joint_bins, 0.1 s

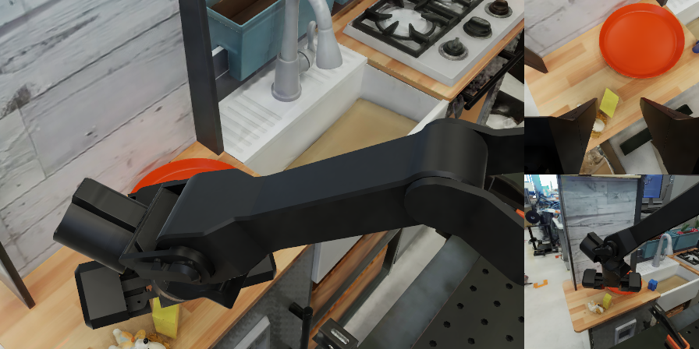R joints 25 152 113 -31 22 49, 535 181 100, 45 -20 -87, -46 -89 -4, 50. Camera 229 362 675, 45 -47 -76, -72 -69 0

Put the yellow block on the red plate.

128 140 140 126 125 146 155
